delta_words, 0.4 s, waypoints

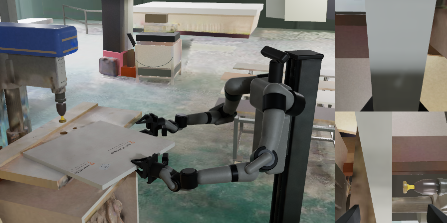R -138 699 1689, -84 -2 -54, 2 -100 1, 50. L -130 709 1352, -86 1 50, 1 100 0, 18. Base. Camera 718, 0 34 94, 100 0 0

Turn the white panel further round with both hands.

R right 73 down 9 near 13 tipaway 1 cw 17 L right 0 close 18 B500500500
